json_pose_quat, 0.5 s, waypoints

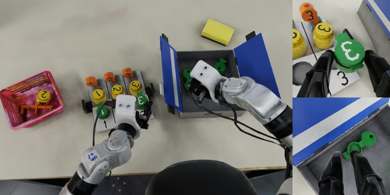R 368 -94 90, 48 46 -75, 79 -59 14, 15. L 330 58 80, 84 -33 -44, -26 -94 21, 36. Camera 76 54 682, 41 -2 -91, -4 -100 0
{"right": {"position": [0.368, -0.094, 0.090], "rotation": [0.096, -0.825, -0.440, -0.341], "gripper": 0.015}, "left": {"position": [0.330, 0.058, 0.080], "rotation": [0.161, 0.845, -0.058, 0.506], "gripper": 0.036}}

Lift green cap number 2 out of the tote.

{"right": {"position": [0.400, -0.111, 0.068], "rotation": [0.109, -0.882, -0.399, -0.226], "gripper": 0.016}, "left": {"position": [0.348, 0.062, 0.061], "rotation": [0.035, 0.845, -0.047, 0.532], "gripper": 0.000}}
